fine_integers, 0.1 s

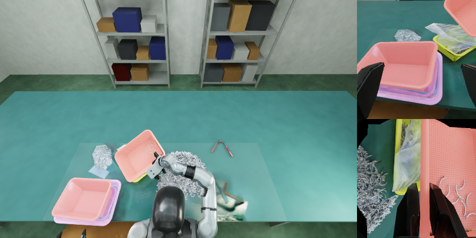R 301 126 266, 25 53 -81, 52 63 57, 9. L -27 397 319, 95 16 -27, 15 -99 -6, 82. Camera -75 -26 1082, 66 3 -75, 4 -100 0
30092,12567,26554,9298,27735,9420,895,-2712,39658,31874,-23941,-1214,-18090,8180

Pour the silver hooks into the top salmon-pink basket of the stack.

30528,11688,27270,7672,26916,6447,0,-2721,39646,31857,-23928,-1206,-18108,8180
